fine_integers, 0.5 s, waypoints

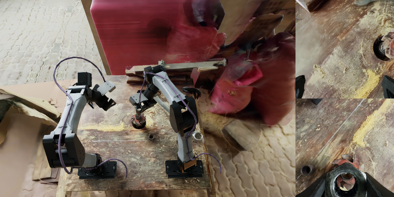R 279 7 191, -40 50 -77, 80 60 -2, 38. L 337 174 203, 36 -42 -83, -74 -67 2, 90. Camera -101 -26 977, 49 -1 -87, -2 -100 1
27912,667,19100,-11179,-22203,-3827,3842,33743,17415,20317,25533,-11194,7645,8960

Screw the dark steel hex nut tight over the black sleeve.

27514,1310,19143,-11146,-22357,-3977,0,33730,17398,20316,25531,-11195,7646,8960
